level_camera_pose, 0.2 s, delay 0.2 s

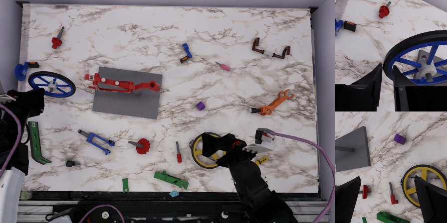R 156 671 -25, -13 59 79, 84 50 -23, 89. L -399 701 124, -1 40 92, 93 -33 16, 14. Camera 853, 1 100 8, 100 -1 0
R539668244487559579584550477089 L400675281499540592593467516014

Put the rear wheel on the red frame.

L400672289504513599600492497000
